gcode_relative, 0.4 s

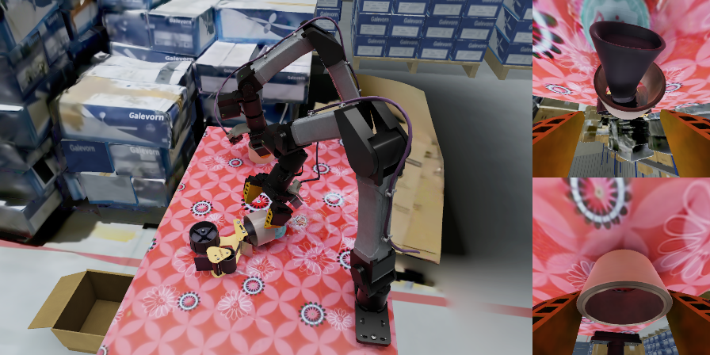R 327 -221 37, -17 -6 -98, 34 -94 0, 90. L 278 137 90, 45 34 -82, -61 79 -2, 92. Camera 156 837 788, 11 -76 -64, -99 -14 0

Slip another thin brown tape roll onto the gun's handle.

T1 G91 G1 X-13.6 Y22.4 Z24.5 A4.6 B-8.6 C0.8 S79.4
T2 G91 G1 X2.4 Y0.8 Z31.8 A-8.8 B-2.8 C13.0 S93.0
